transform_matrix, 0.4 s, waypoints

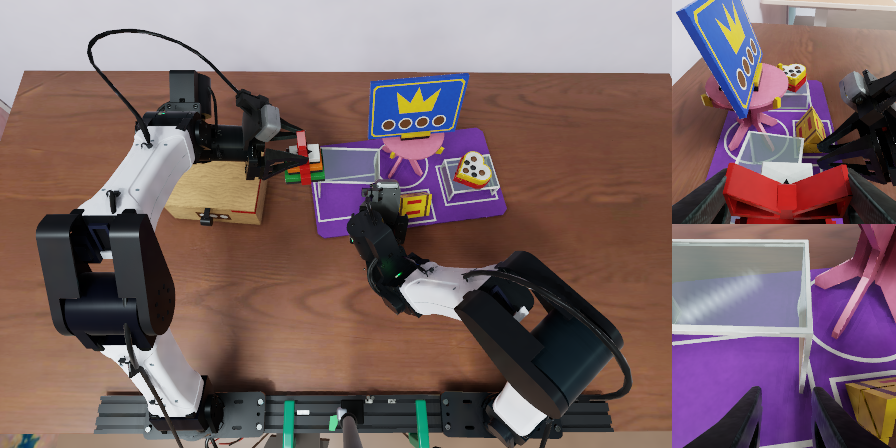R 385 -46 69, 88 1 -47, 0 -100 -3, 25. L 425 93 209, 12 -96 -27, -99 -13 0, 50. Camera 67 36 793, 35 -1 -94, 0 -100 1
right matrix: 0.474 -0.001 0.880 0.385 -0.026 -1.000 0.013 -0.046 0.880 -0.029 -0.474 0.069; gripper: 0.025
left matrix: 0.036 -0.992 0.121 0.425 -0.263 -0.126 -0.957 0.093 0.964 0.002 -0.265 0.209; gripper: 0.050

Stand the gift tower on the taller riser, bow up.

right matrix: 0.472 -0.039 0.881 0.390 -0.022 -0.999 -0.032 -0.052 0.882 -0.004 -0.472 0.065; gripper: 0.024
left matrix: 0.033 -0.992 0.122 0.425 -0.263 -0.127 -0.957 0.093 0.964 0.000 -0.265 0.209; gripper: 0.008
